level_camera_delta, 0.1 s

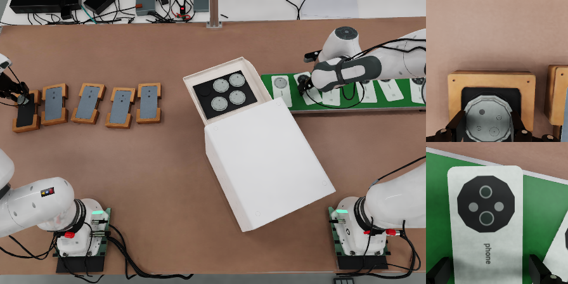R 418 998 608, 0 100 0, 96 0 26, 88. L -887 998 590, -1 100 -1, 98 1 20, 52. Camera 1047, -2 94 35, 100 2 0

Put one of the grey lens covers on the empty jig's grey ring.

R500500500500500500501 L502504498501500500489
